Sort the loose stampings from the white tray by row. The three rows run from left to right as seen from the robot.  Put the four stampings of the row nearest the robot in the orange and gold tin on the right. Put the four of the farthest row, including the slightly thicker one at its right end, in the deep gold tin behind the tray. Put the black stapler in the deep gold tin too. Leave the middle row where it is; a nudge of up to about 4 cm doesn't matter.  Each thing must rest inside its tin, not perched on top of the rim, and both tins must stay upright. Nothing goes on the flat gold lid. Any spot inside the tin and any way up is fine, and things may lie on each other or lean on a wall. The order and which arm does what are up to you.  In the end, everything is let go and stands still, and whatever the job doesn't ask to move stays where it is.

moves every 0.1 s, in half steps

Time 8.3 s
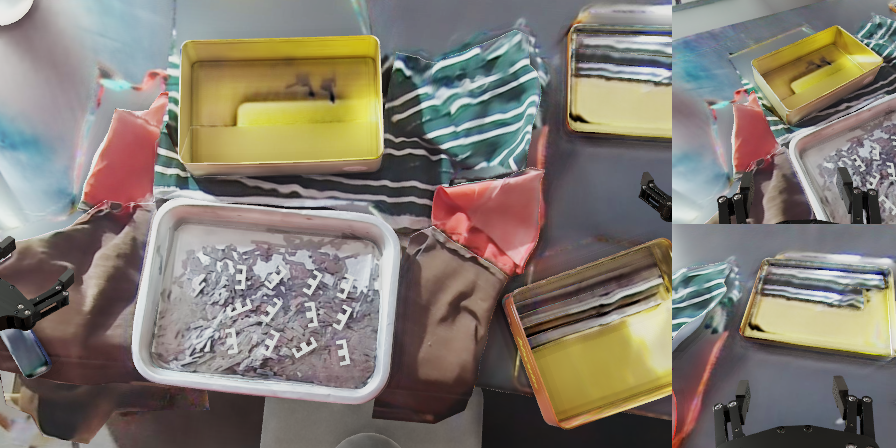C579 R618719306489559580599499514071e597712185 L424687272539556573589499454071e425681157

R488506495500494498472
R477512489498490498472
R458518477496482496481
R444518471496476492500
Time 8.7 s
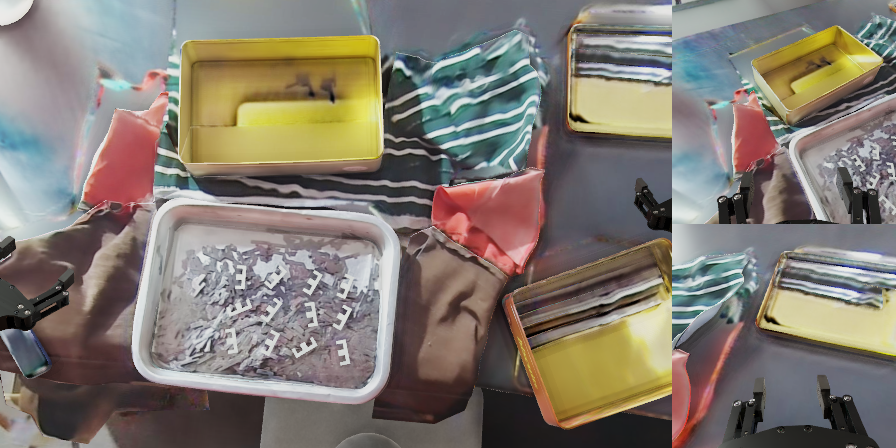C579 R612721303483560578597497523044e598712182 L424687272539556573589499454071e425681157

R440520468494474492500
R440516466494474492500
R440514466496474492500
R438514466496474492500
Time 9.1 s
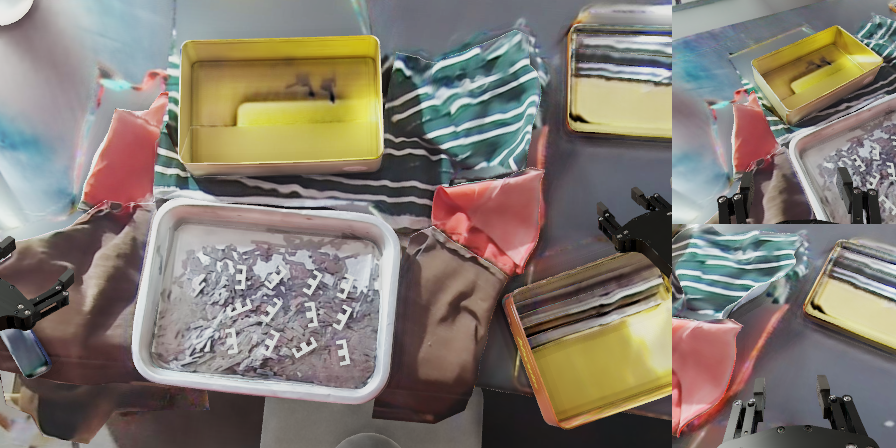C579 R599724297472564572591494541044e602709176 L424687272539556573589499454071e425681157

R438514466494474492500
R440512466494474492500
R440512468496474492500
R440512468496474492500
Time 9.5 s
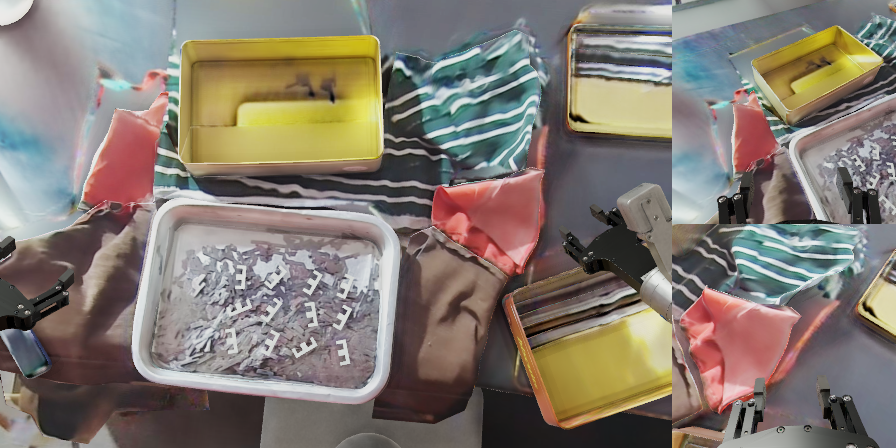C579 R586727290463568563582491557044e606707172 L424687272539556573589499454071e425681157

R438512466496474492500
R438510466496474492500e542478493
R438510466494474494500e546476499
R442512466494474492500
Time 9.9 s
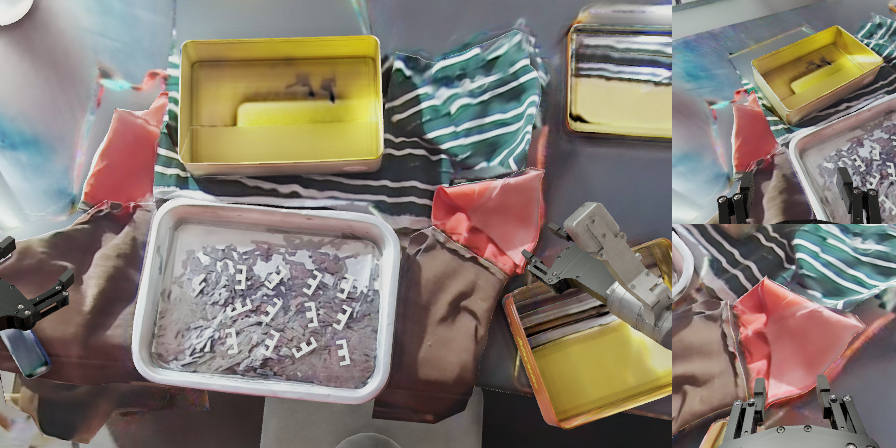C579 R573729283455572553569491571044e613703172 L424687272539556573589499454071e425681157

R440510468496474492500
R440508470498474492500
R440508470496472492500e540482524
R438508470496472492500e542480531
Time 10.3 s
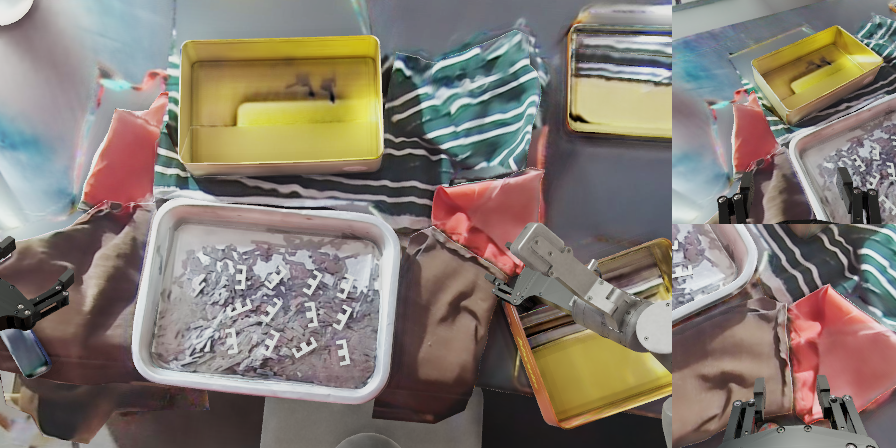C579 R560731276450576541554491584044e618701176 L424687272539556573589499454071e425681157

R444506471498474492500
R440506470498474494500
R440506470496474492500
R440506470496474492500e523488555
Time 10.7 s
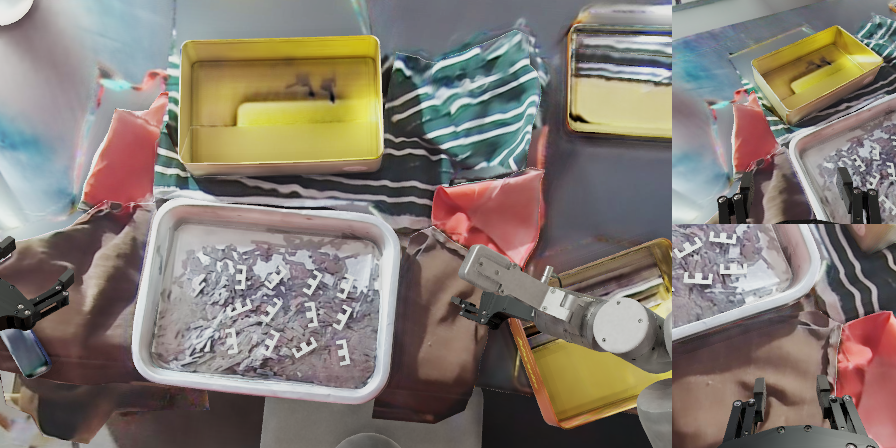C579 R548733269447580529537492592044e622700183 L424687272539556573589499454071e425681157

R440504474498474494500e524486559
R444508473498474492500
R444508475498474492500
R440506474498474494500
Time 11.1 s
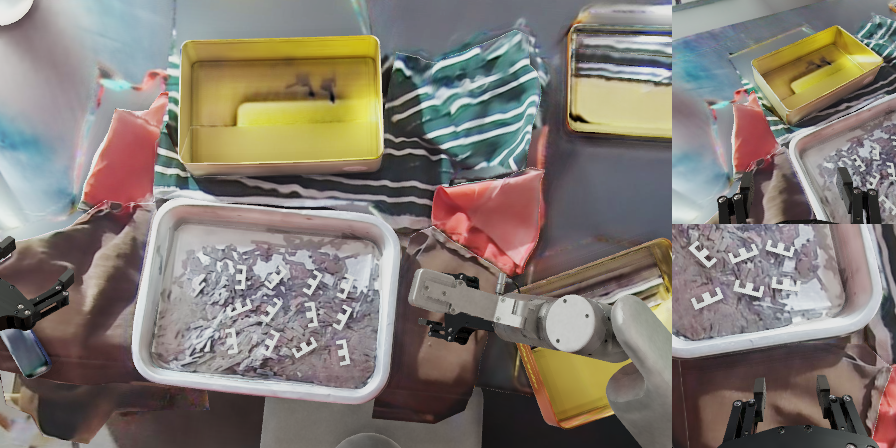C579 R536735263447583516519493598044e624698195 L424687272539556573589499454071e425681157

R438506474498474494500
R438508474496474494500e493490577
R438508474498474494500e491486581
R445508479499476492500
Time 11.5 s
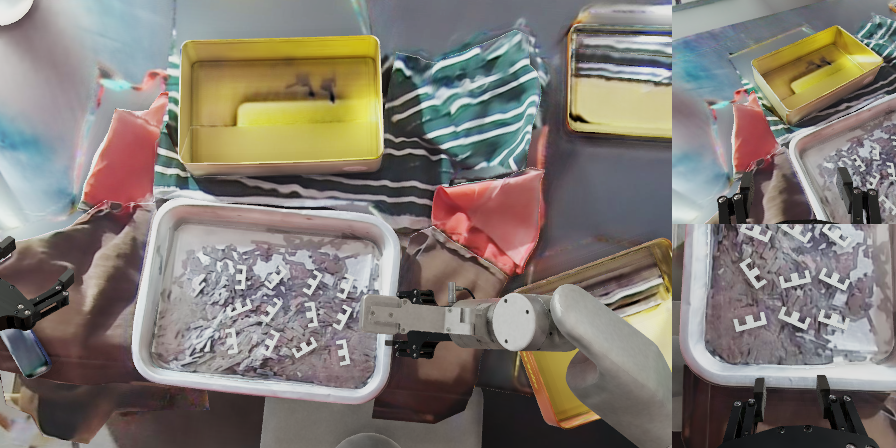C579 R523738256449586503500496600044e622697208 L424687272539556573589499454071e425681157

R463502490500486496500
R465502490500486498500
R465510484498484496500e487486553
R461508482498484496500e488482557
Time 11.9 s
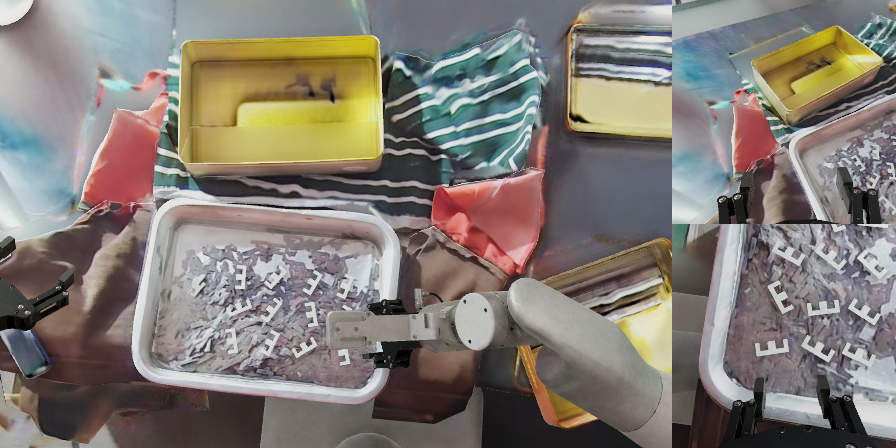C579 R516739252450586497490498600044e618697216 L424687272539556573589499454071e425681157

R482504499502492496500
R484502497500492498500
R483508491498492498500
R481508491500492498500
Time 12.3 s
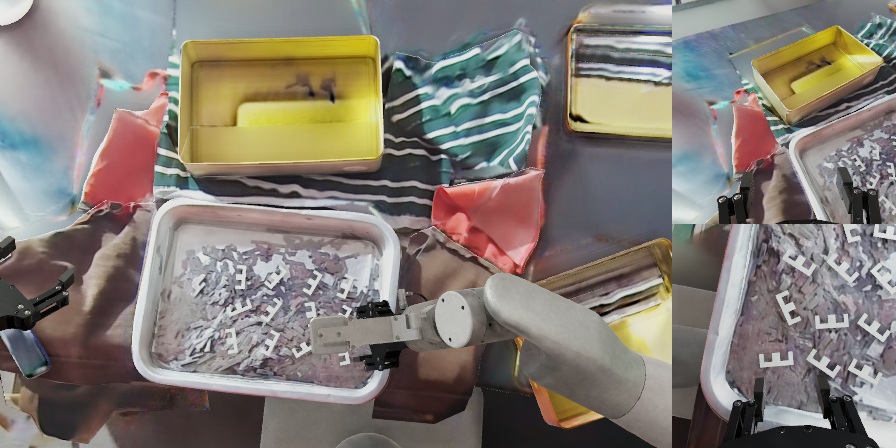C579 R512741251453588493484499599044e616695223 L424687272539556573589499454071e425681157

R484506493500494498500e496484530
R486504495498494500500e500480530
R494504502502494498500
R492506501
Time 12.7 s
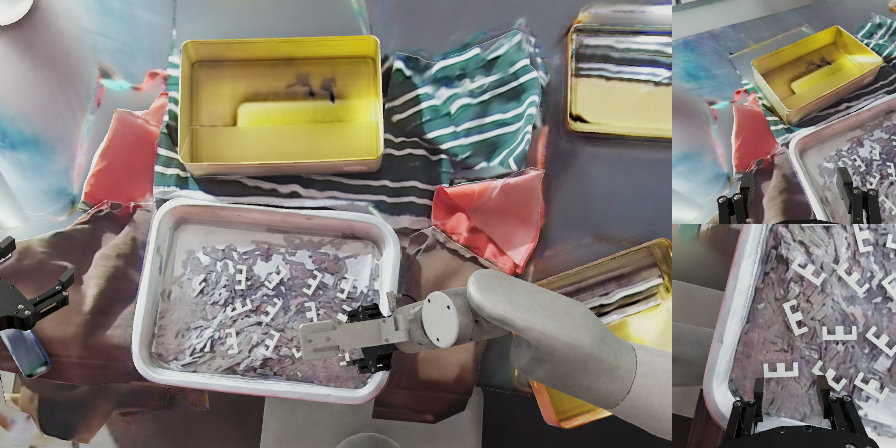C579 R510742250453588491480500598044e615693227 L424687272539556573589499454071e425681157

R490504495500496498500
R490504495e495490518
R494502498e499490516
hold
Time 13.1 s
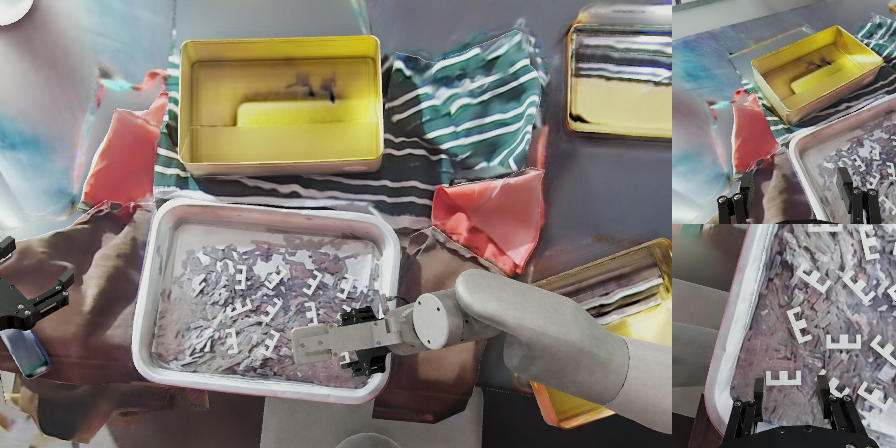C579 R508742249454588490478500598044e614692229 L424687272539556573589499454071e425681157

hold
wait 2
R498510494
R493520486500502500500
R491528485498504500500
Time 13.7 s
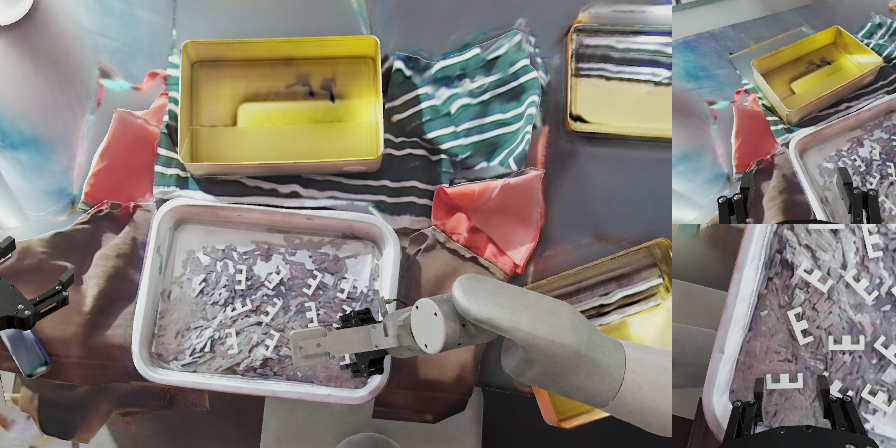C579 R508745248454588491479499598044e614693228 L424687272539556573589499454071e425681157

R493530486
R498524492
R498516496
R498512498
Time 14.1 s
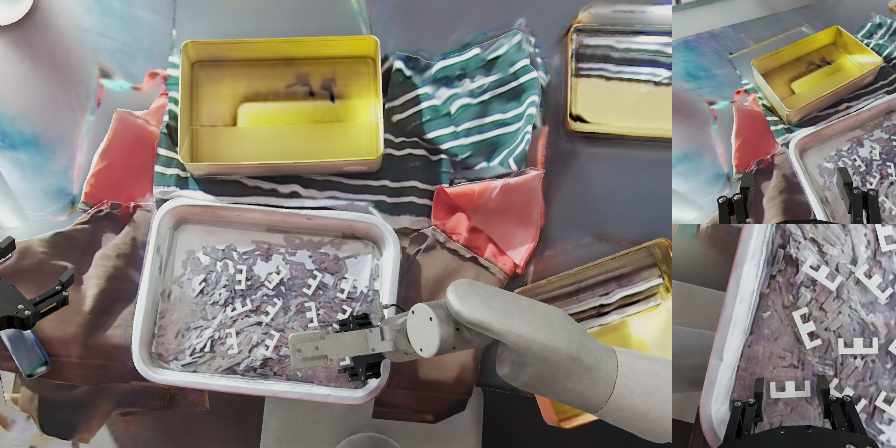C579 R507749247454588491480500598044e613695226 L424687272539556573589499454071e425681157

R498510498
R500508498500502500495
R502508498500502500495
R502508496498500500490
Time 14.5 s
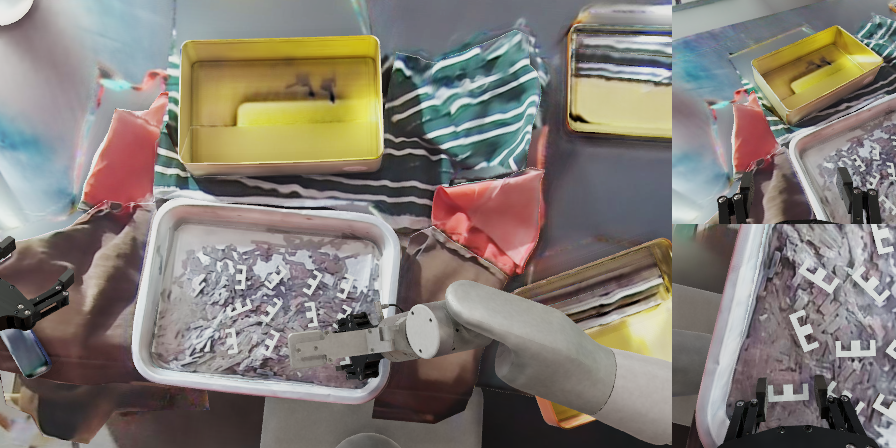C579 R506749248453588491481499598039e613695226 L424687272539556573589499454071e425681157

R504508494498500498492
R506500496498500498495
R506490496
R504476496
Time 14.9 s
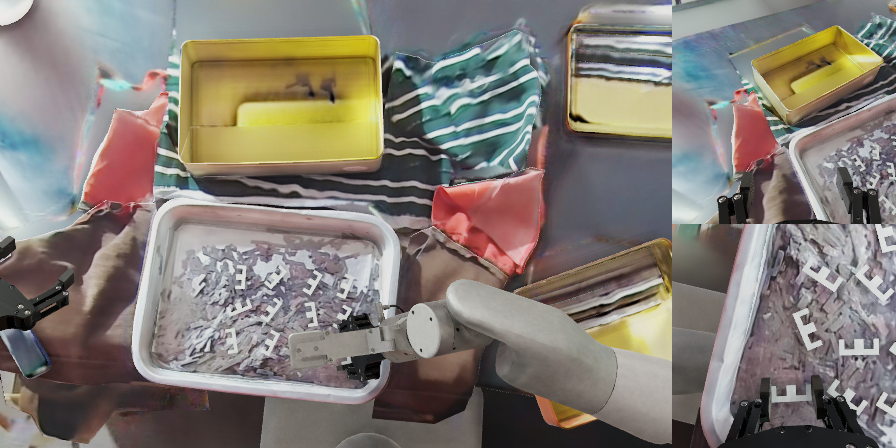C579 R507749247454588490481501598034e613695226 L424687272539556573589499454071e425681157

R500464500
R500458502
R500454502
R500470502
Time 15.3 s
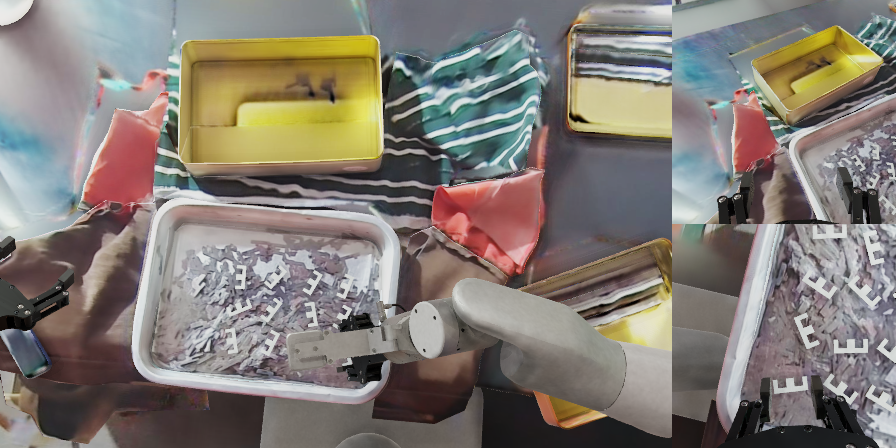C579 R507741247454588490481501598034e613693229 L424687272539556573589499454071e425681157

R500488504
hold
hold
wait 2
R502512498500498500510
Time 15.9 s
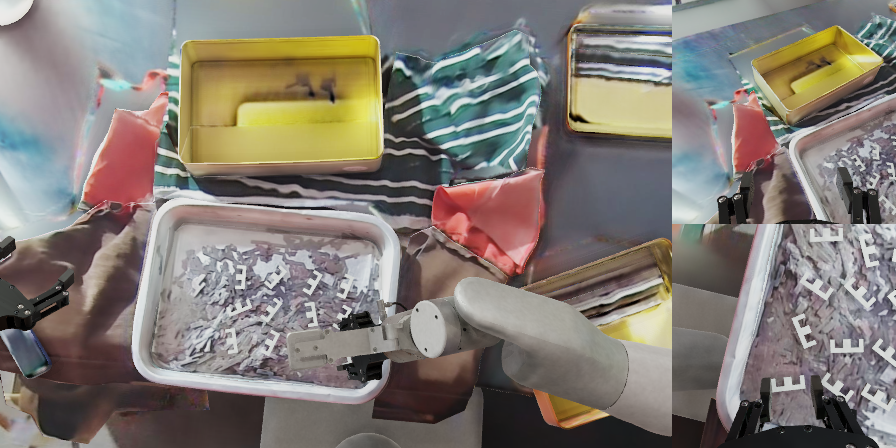C579 R507740247454588490480500598035e613693229 L424687272539556573589499454071e425681157

R502522498500496500510
R504530496500494498507
R504532498500494498500
R504532498500494500500
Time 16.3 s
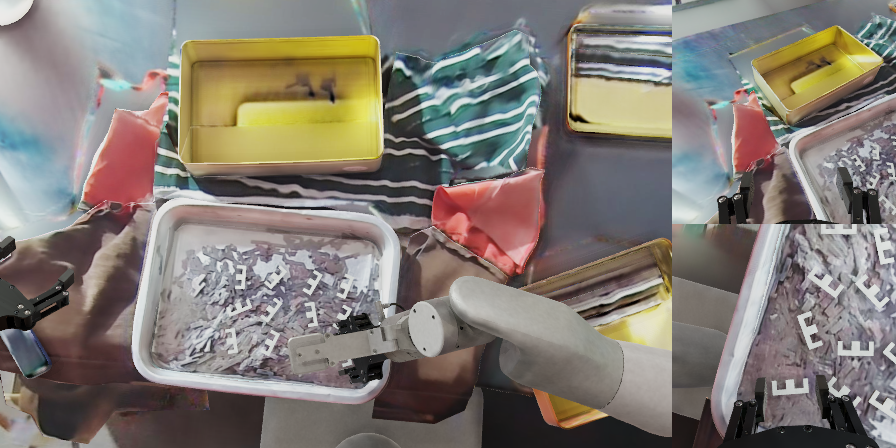C579 R507745247454588489476500597042e613693229 L424687272539556573589499454071e425681157

R504530498500494500500
R504526498
R502520500
R500516500
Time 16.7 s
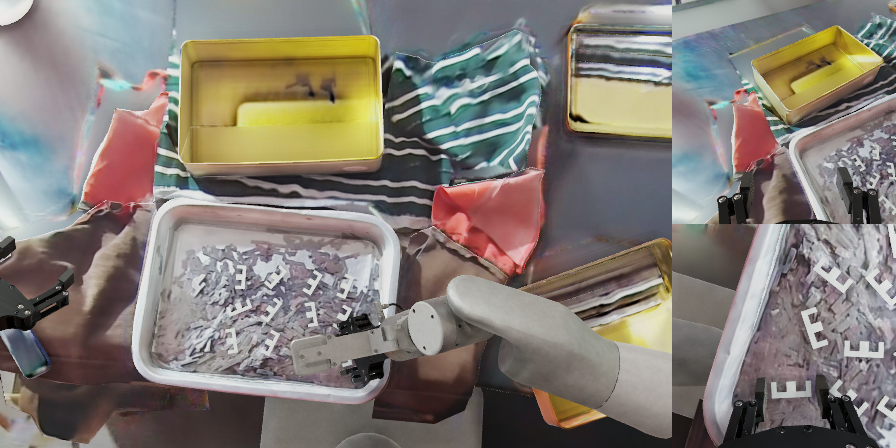C579 R508749246454588488474500597042e614693228 L424687272539556573589499454071e425681157

R500516500
R500512498
R500512498
R502512498500502498490
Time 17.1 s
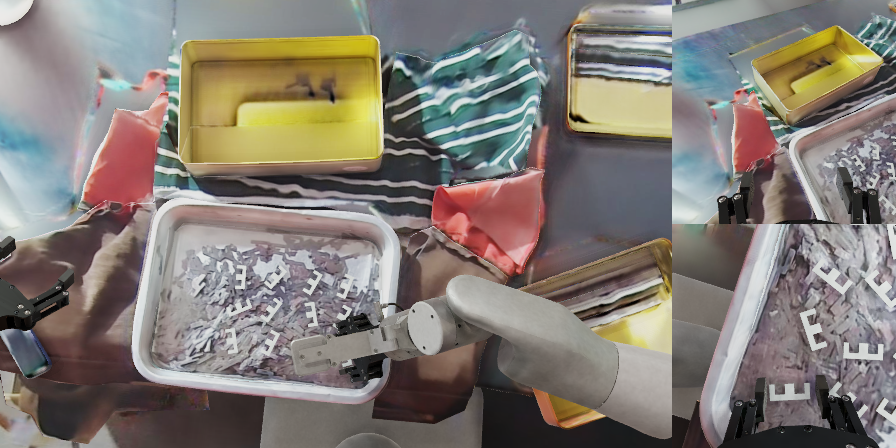C579 R507749247454588488473499596041e614694228 L424687272539556573589499454071e425681157

R502512498500502498490
R504502498500502498492e502492508
R504490498
R504474498
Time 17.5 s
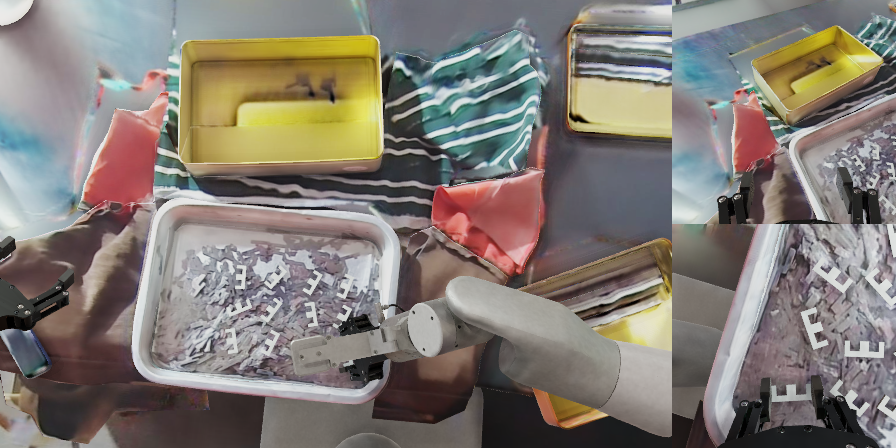C579 R508748246454588488475500597034e614692229 L424687272539556573589499454071e425681157

R500464500
R500460502
R500458502
R500474504
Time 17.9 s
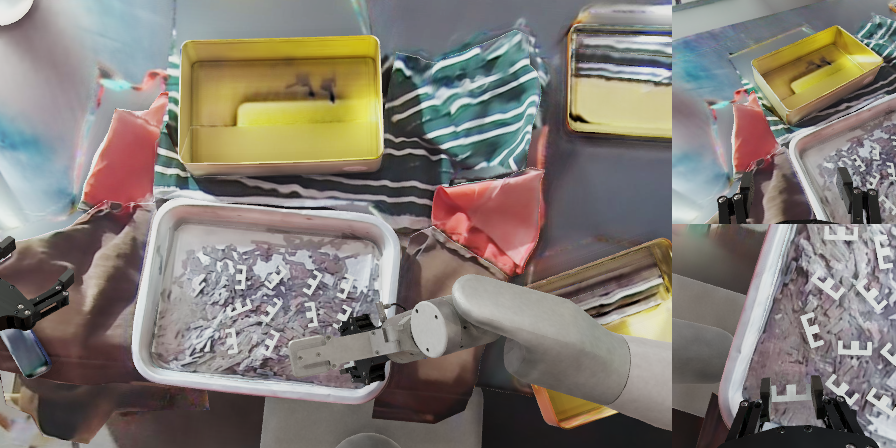C579 R508740246454588488474500597034e614690231 L424687272539556573589499454071e425681157

R500490504
hold
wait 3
R514500499
R528502498498498500500
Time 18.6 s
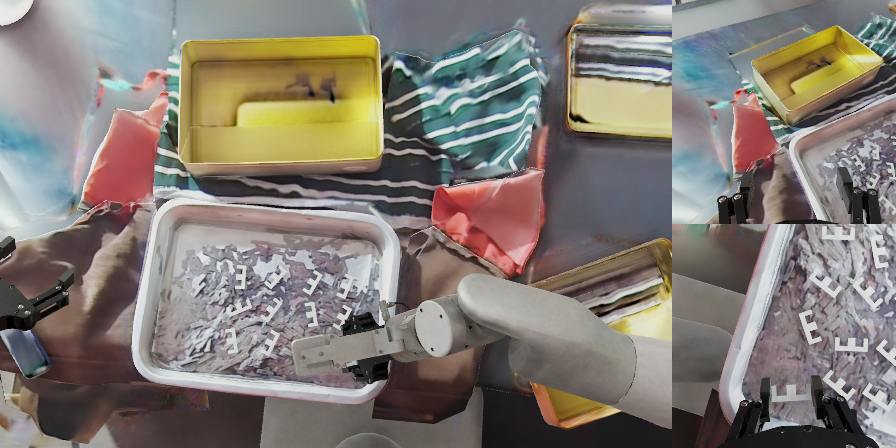C579 R509739246454588488474500597034e616689230 L424687272539556573589499454071e425681157

R552502499
R568502500500498500500
R576502499
R576500497498500500500
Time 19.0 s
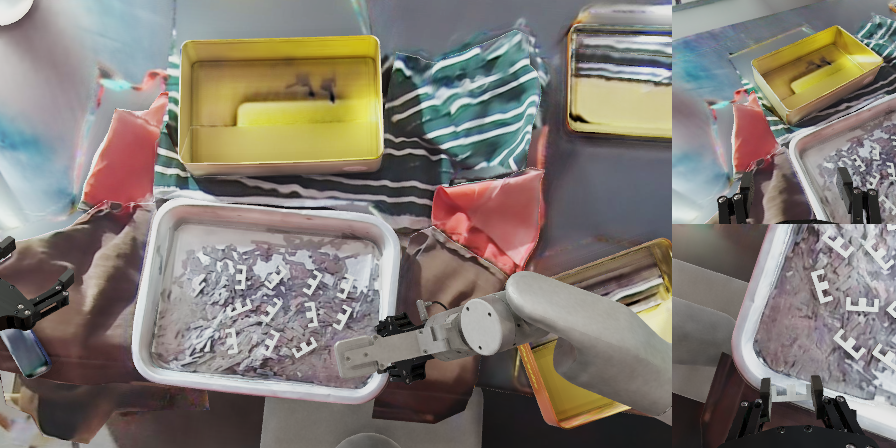C579 R522739246454588487472500596034e627684224 L424687272539556573589499454071e425681157

R574496497498498502500e562454460
R576496497e560448460
R578494503
R576492501500500500500
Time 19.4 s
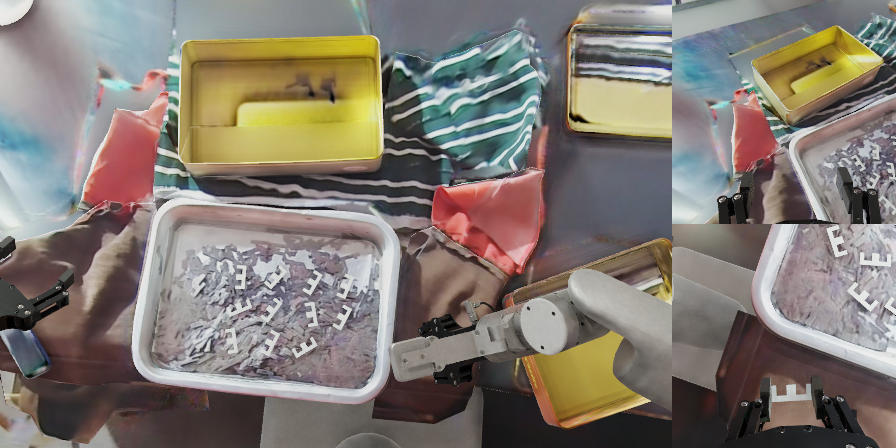C579 R537737245452587485470500596034e638675215 L424687272539556573589499454071e425681157

R574488499
R574488497500500500500
R574488497
R576488497498498500500
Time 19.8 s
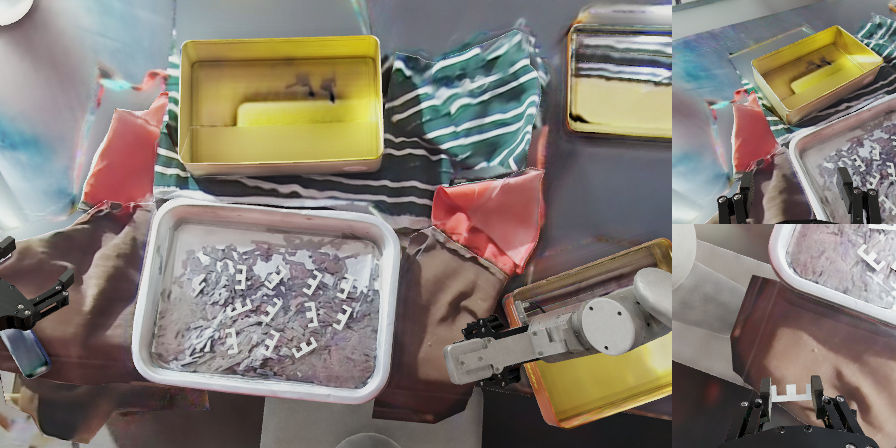C579 R551734245451586484469500595034e645665206 L424687272539556573589499454071e425681157

R576488499
R576488503
R576494499500500500500
R578500499
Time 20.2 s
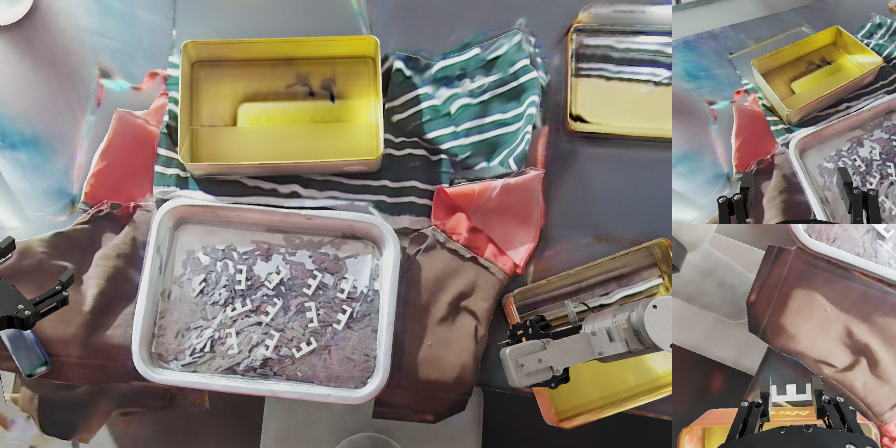C579 R565731244451585483467499594034e649656197 L424687272539556573589499454071e425681157

R572522499
R562536500498500500500
R538528496
R524532496
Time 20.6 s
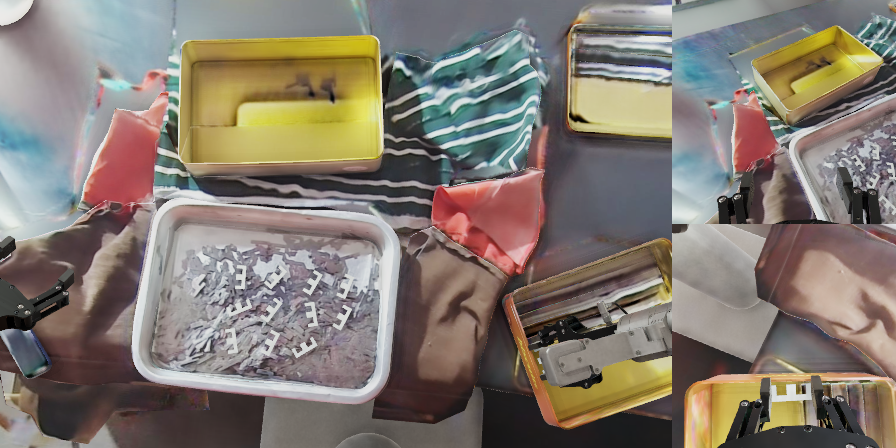C579 R575736244451585483467500594034e650652193 L424687272539556573589499454071e425681157

R518538497
R514536497
R510530497498498500500
R504518498
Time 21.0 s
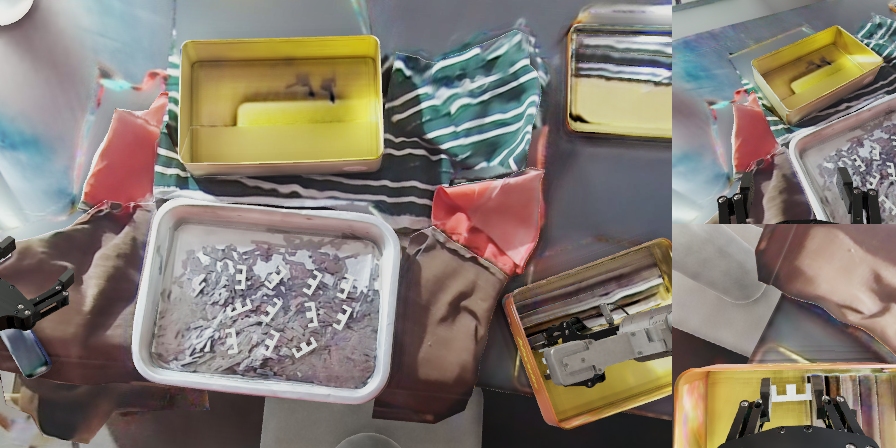C579 R578742244451585482466500594034e650653194 L424687272539556573589499454071e425681157

R502516498
R502518498
R502518498
R502514498
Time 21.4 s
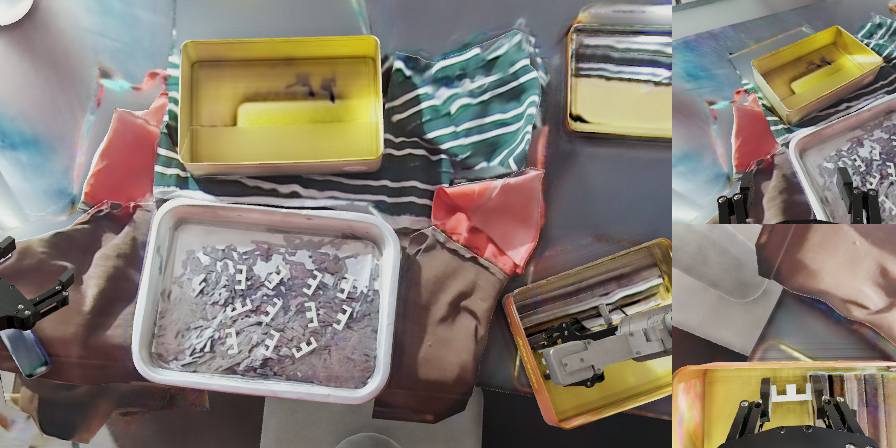C579 R579745244451585482466500594034e650654194 L424687272539556573589499454071e425681157

R502514498
R500510498
R498506498500500502510
R498504498500500502510
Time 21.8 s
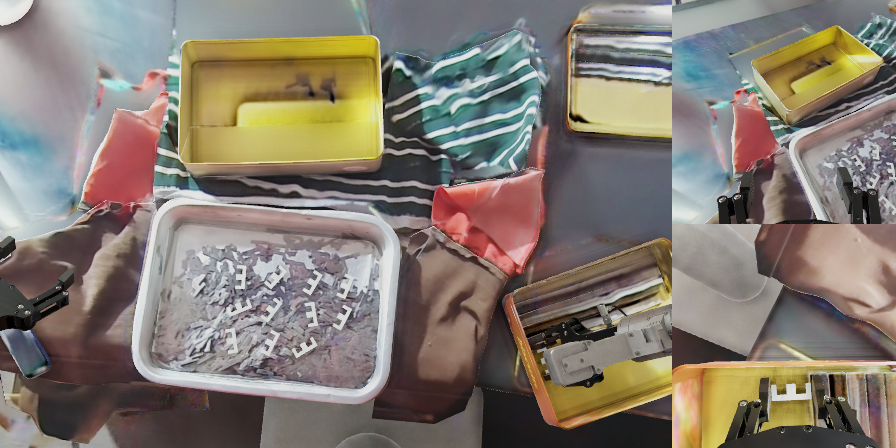C579 R579746244451585482466500594036e650654194 L424687272539556573589499454071e425681157

R500498498500500500507
R500494498
R500494498
hold
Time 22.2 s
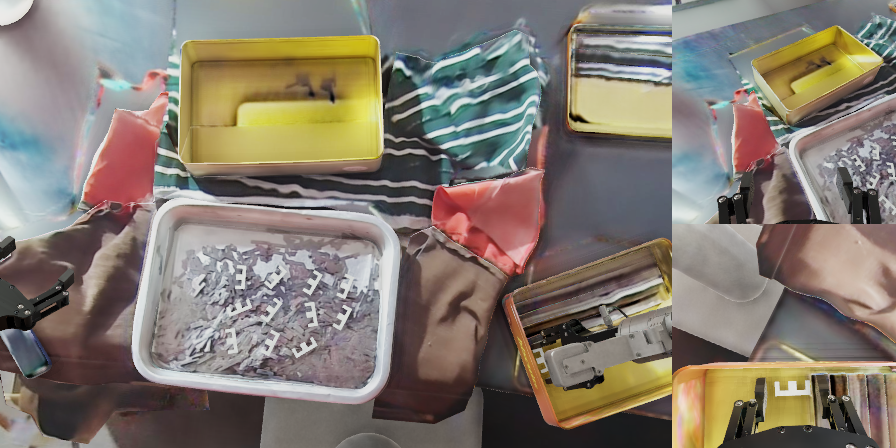C579 R579745244451585482466500594042e650654194 L424687272539556573589499454071e425681157

hold
hold
R496486500
R494472502500498500500
R482456503500496500500
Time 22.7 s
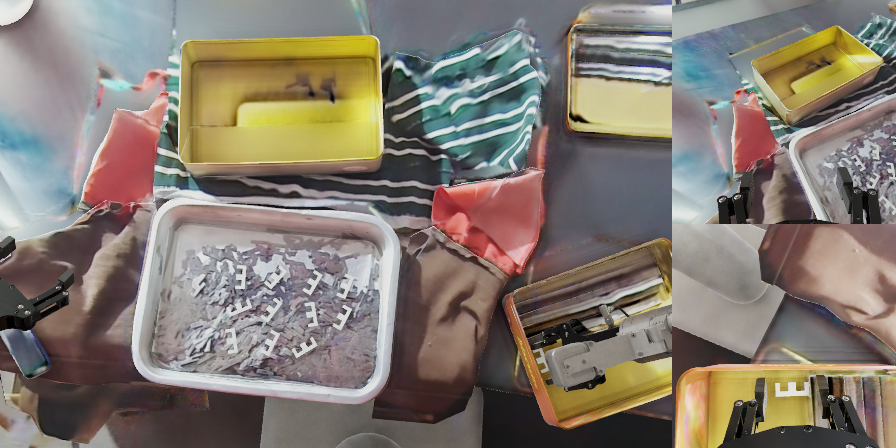C579 R578741244451585481465501594042e650653194 L424687272539556573589499454071e425681157

R468446504502496500500
R452452507502494500500
R442462508502494498500
R428476509502494500480
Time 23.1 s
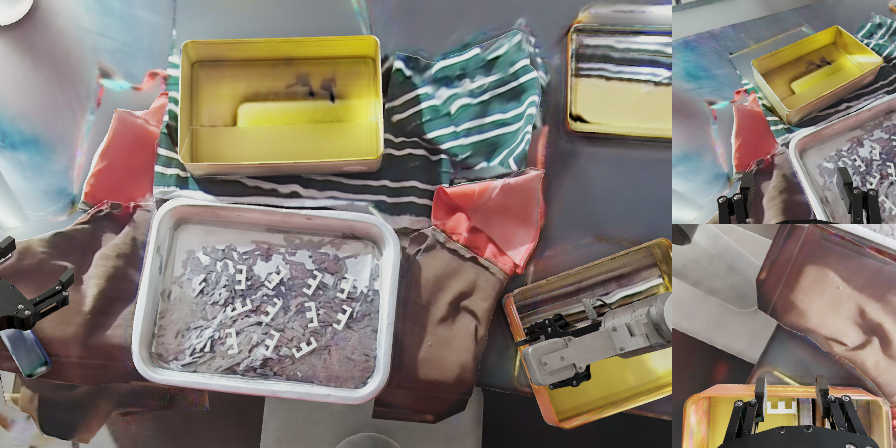C579 R569733245453586480463501593040e649656198 L424687272539556573589499454071e425681157

R424486507502494500480
R422496505502494502486
R422500505502494502500
R422506505502494500500
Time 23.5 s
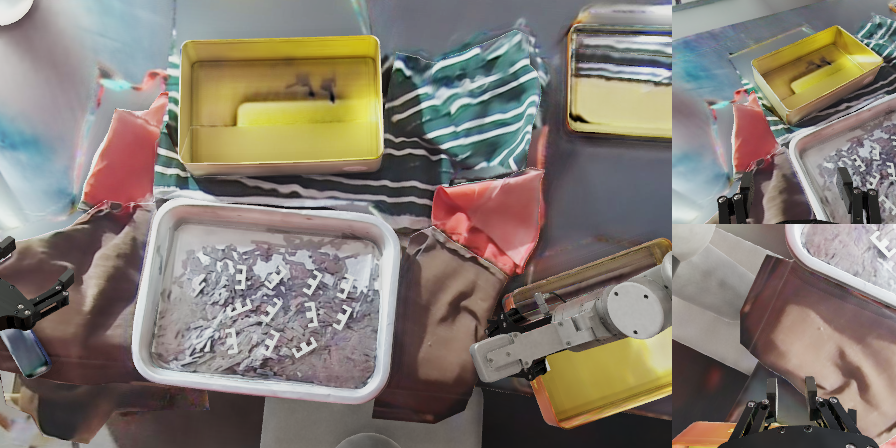C579 R555733246454587480461500592024e645664207 L424687272539556573589499454071e425681157

R422508503500492500500
R422508501500492502500e466526566
R424510505502494502500e464518566
R428512509502494500500
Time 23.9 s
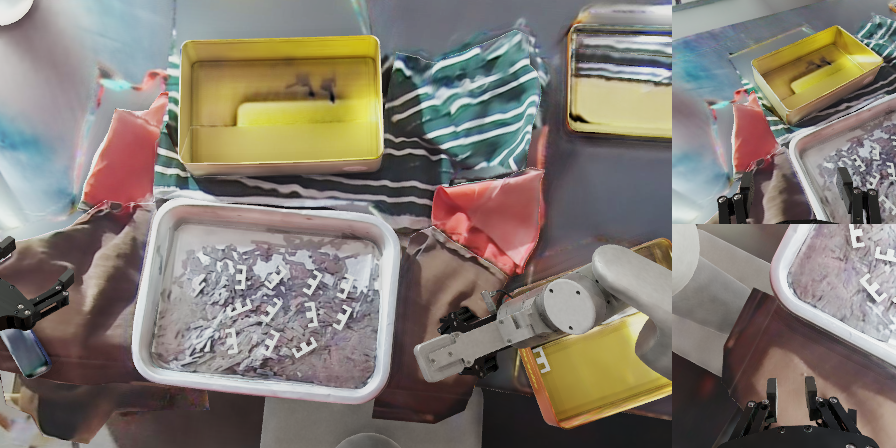C579 R540735247455587479457500590024e638671219 L424687272539556573589499454071e425681157

R426512509502494500500
R424514505502494500500
R424514503
R424514503500494500500e444510562
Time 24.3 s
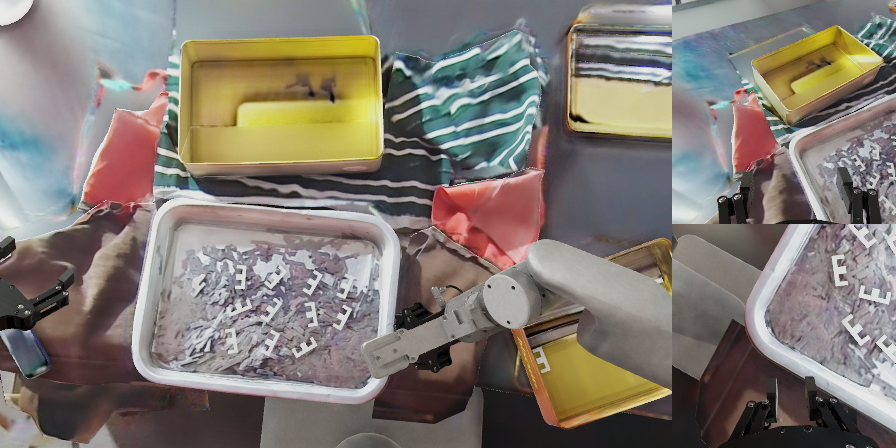C579 R526738248456587478455500589024e628677230 L424687272539556573589499454071e425681157

R426514505500494498500e442502564
R429512511502494498500
R426510507502494500500
R454506501
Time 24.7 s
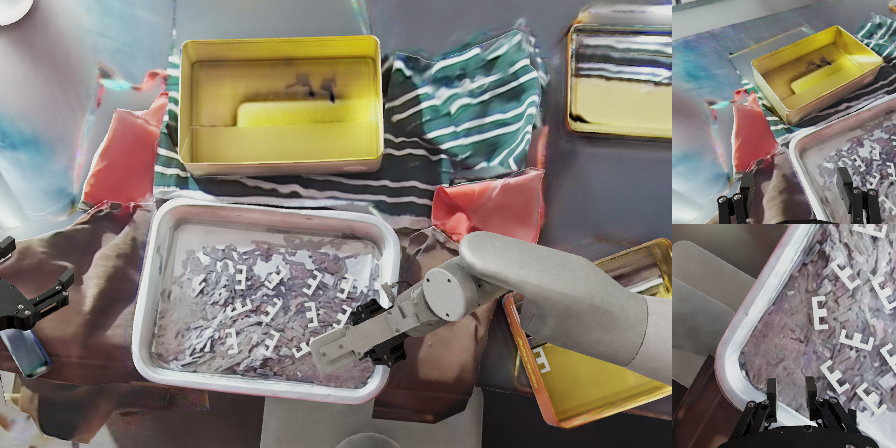C579 R512740249458588477452500588024e617678240 L424687272539556573589499454071e425681157

R460504501
R456508505500496498500e460496531
R452508501e456492533
R472504504
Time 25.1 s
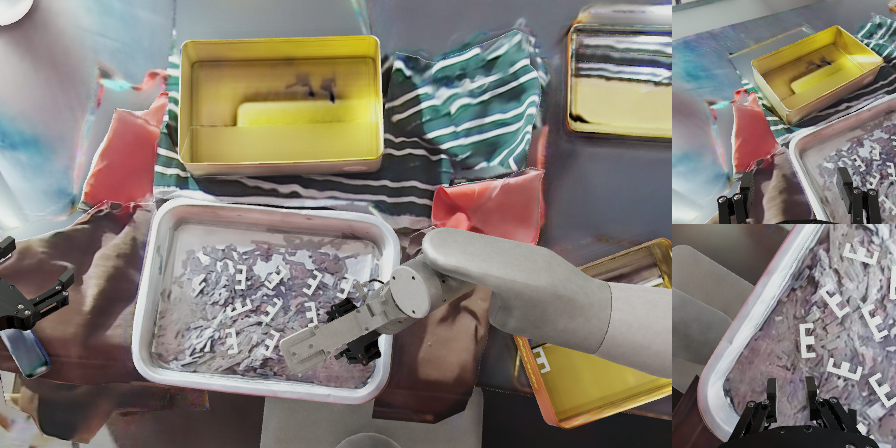C579 R505741249459588476450501587024e610678245 L424687272539556573589499454071e425681157

R478502501
R476504502
R476504502502498500500
R480504501
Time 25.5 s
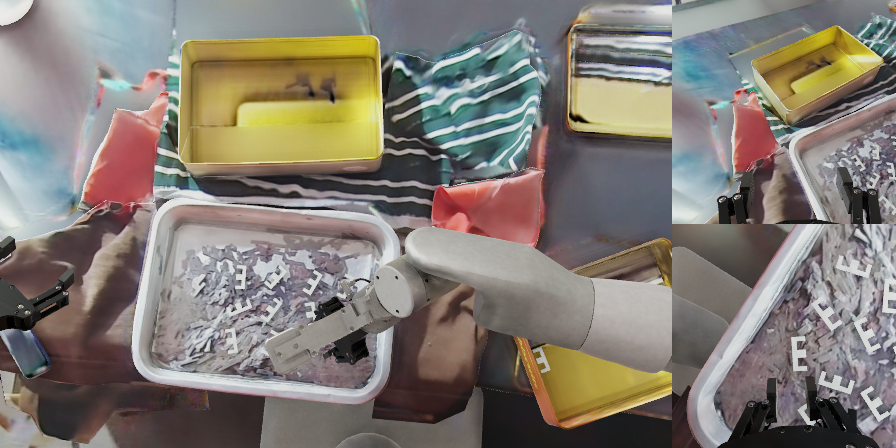C579 R501741250459588476450500586024e606679247 L424687272539556573589499454071e425681157

R484502501e485490513
R486502501e487488513
R488504505
R486504501500498500500
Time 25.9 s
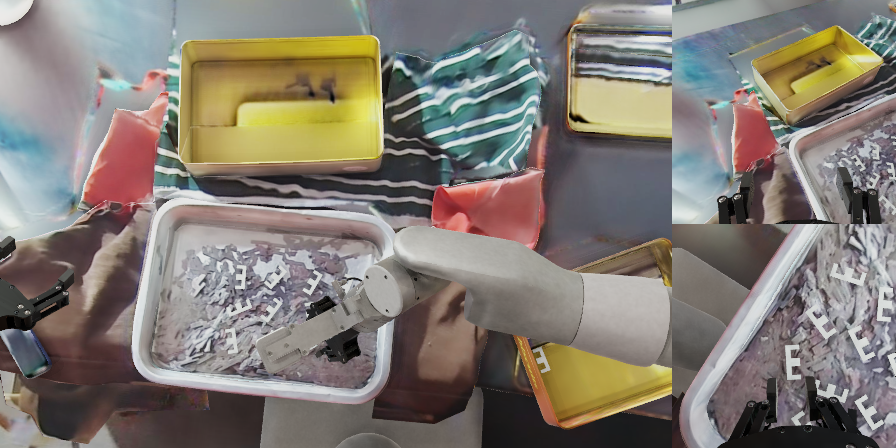C579 R498742250459588476450500586024e604677248 L424687272539556573589499454071e425681157

R486502499
R492502499
R496502498
hold
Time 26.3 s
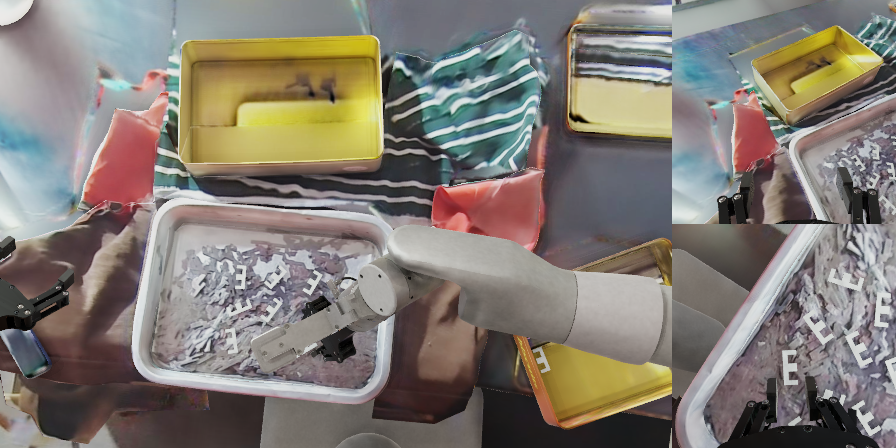C579 R497742250459588476449500586024e602678249 L424687272539556573589499454071e425681157

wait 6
R492510495
R481522491
R483530489
R487534491
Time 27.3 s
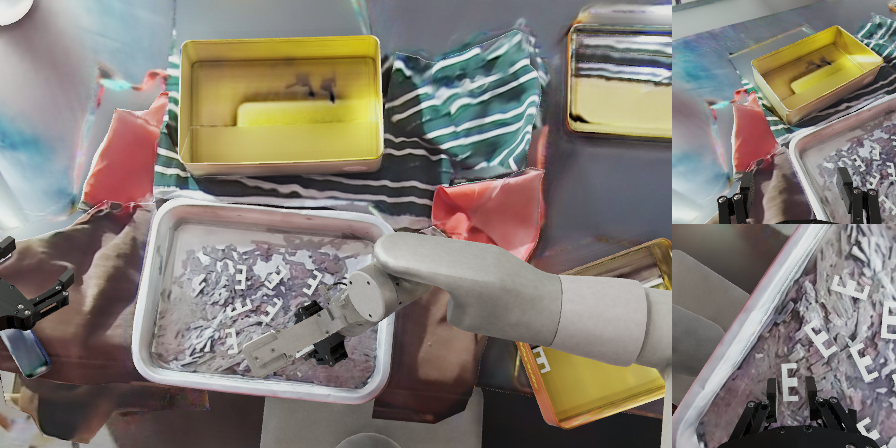C579 R494747249459588476449500586024e600680249 L424687272539556573589499454071e425681157

R494526494
R498516496
R500514500
R500514500
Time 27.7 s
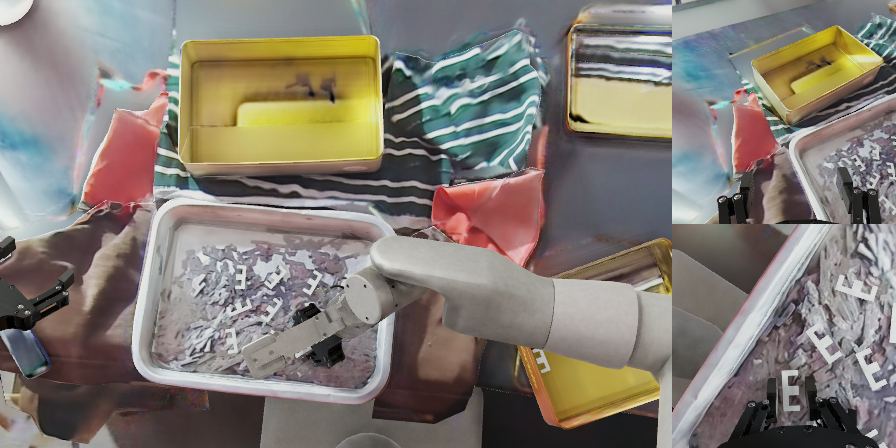C579 R493749248459588476449500586023e599681248 L424687272539556573589499454071e425681157

R500514500500500498495
R502512498500500498495
R504512498500500498491
R508510496500500498493
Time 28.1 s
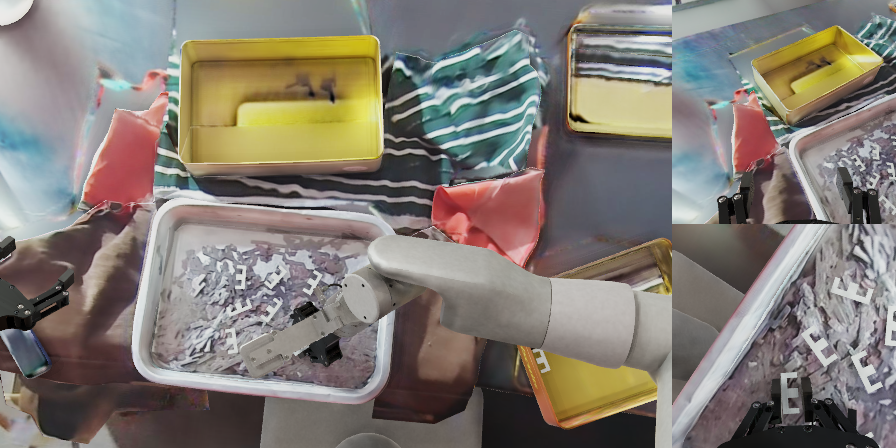C579 R492750249459588476449499586015e598681248 L424687272539556573589499454071e425681157

R508498494500500498495
R508488494
R506474498
R502464504
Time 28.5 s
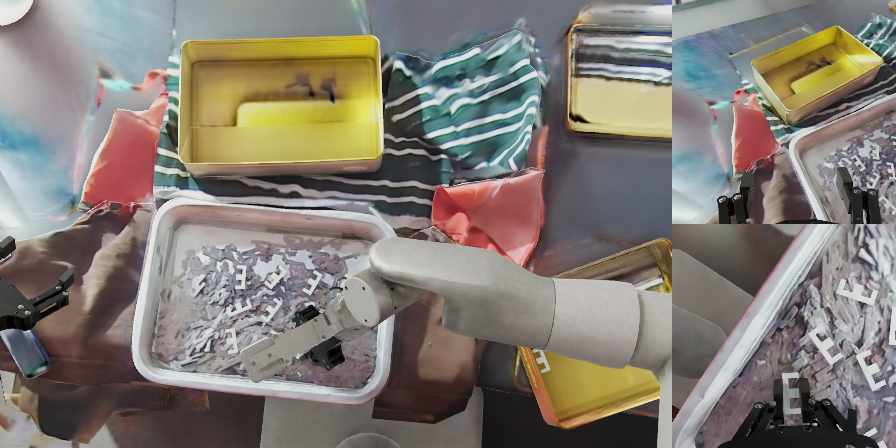C579 R493747248460588476448500586013e599680249 L424687272539556573589499454071e425681157

R502458504
R502454504
R500470504
R500490504
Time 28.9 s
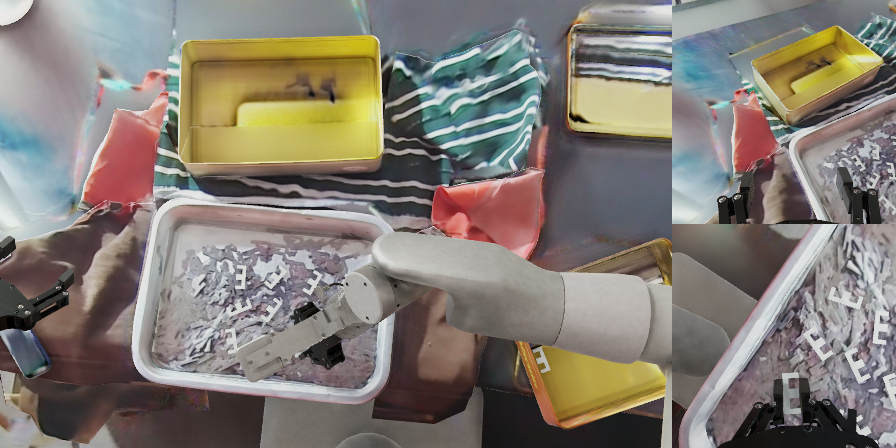C579 R493740248460588476448500586013e600678250 L424687272539556573589499454071e425681157

hold
hold
R516498501
R530496500500498498500
R552496501500496498500
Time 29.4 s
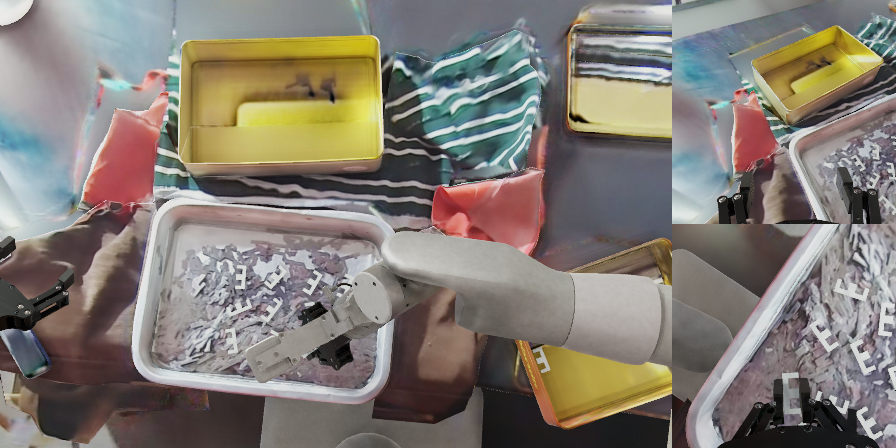C579 R497740248460588475447500585013e603677249 L424687272539556573589499454071e425681157

R566494498500494500500
R576496499502494498500
R576494499502494498500
R576494501502494498500
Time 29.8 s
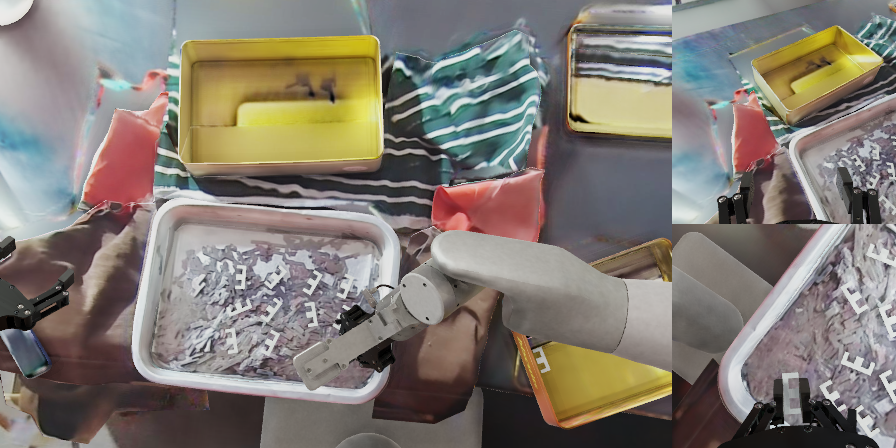C579 R509739247462589474443500582013e613673246 L424687272539556573589499454071e425681157

R576494501
R576492501502496498500e559456476
R576492499502494498500e555452477
R576490505504494498500
